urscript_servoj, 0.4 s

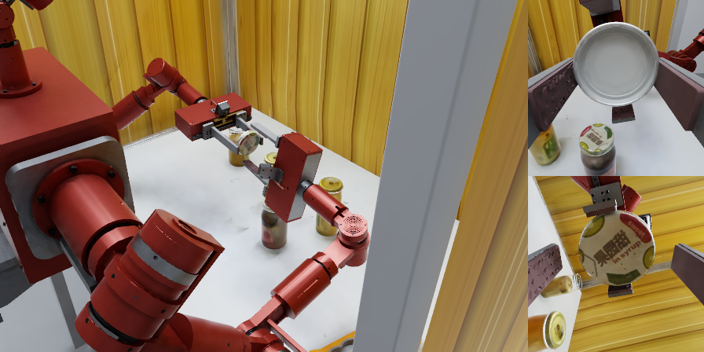R joints 132 -92 -94 -62 94 85 -155, 414 -9 261, 0 100 8, 21 -8 97, 85. L joints -114 -91 114 -103 -78 70 49, 410 10 259, 0 -100 -9, -100 0 0, 57. Camera -122 -747 815, 50 65 -57, 79 -61 0
servoj([2.2958, -1.6091, -1.6339, -1.0825, 1.6482, 1.4792, -2.7041]) # right
rq_move(26) # right
servoj([-1.9919, -1.5963, 1.9926, -1.8047, -1.3682, 1.2255, 0.8553]) # left
rq_move(100) # left

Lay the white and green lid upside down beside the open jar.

servoj([2.3012, -1.5870, -1.6216, -1.0892, 1.6634, 1.5033, -2.6875]) # right
rq_move(23) # right
rq_move(210) # left
